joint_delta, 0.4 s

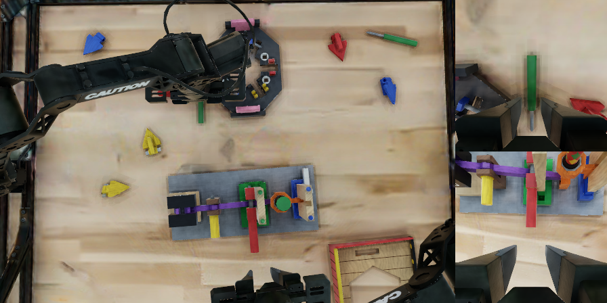R joints 30 135 127 -84 20 -65, -170 -39 121, 31 14 -94, 11 -99 -11, 33. L joints 24 127 90 -52 1 -66, 164 78 13, -1 -3 -100, -1 100 -3, 23. Camera 3 -4 870, 5 3 -100, 0 -100 -3

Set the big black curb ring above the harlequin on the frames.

R501489488504500499501 L500493506487500500503
